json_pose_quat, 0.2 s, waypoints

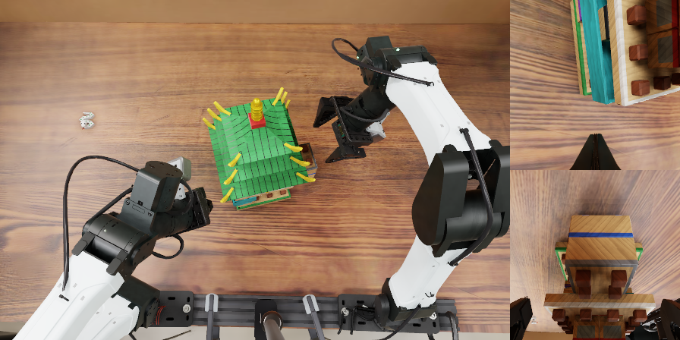R 333 -120 130, -13 48 -87, -97 -25 0, 81. L 191 117 131, 42 -44 -80, 12 -84 53, 0. Camera -7 14 837, 36 2 -93, 2 -100 -1
{"right": {"position": [0.333, -0.120, 0.130], "rotation": [0.157, -0.764, 0.591, 0.206], "gripper": 0.081}, "left": {"position": [0.191, 0.117, 0.131], "rotation": [0.257, 0.940, 0.118, 0.190], "gripper": 0.000}}

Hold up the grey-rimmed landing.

{"right": {"position": [0.325, -0.106, 0.106], "rotation": [0.154, -0.763, 0.592, 0.209], "gripper": 0.082}, "left": {"position": [0.193, 0.116, 0.136], "rotation": [0.260, 0.938, 0.118, 0.196]}}
